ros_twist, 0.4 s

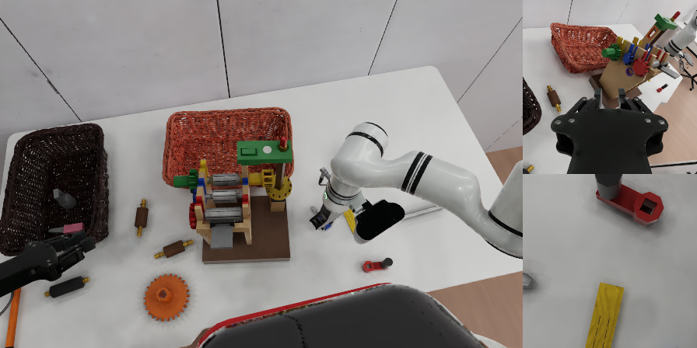R 342 -162 16, 1 0 -100, -36 93 -1, 15. L 323 282 245, 44 -78 -44, -64 -62 46, 23. Camera 112 38 792, 44 -10 -89, -21 -98 0

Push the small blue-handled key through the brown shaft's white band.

right_twist: {linear: {x: -0.004, y: 0.000, z: 0.066}, angular: {x: 0.00, y: 0.00, z: 0.01}}
right_gripper: {position: 0.000}
left_twist: {linear: {x: 0.009, y: -0.059, z: 0.042}, angular: {x: 0.00, y: 0.11, z: 0.27}}
left_gripper: {position: 0.023}
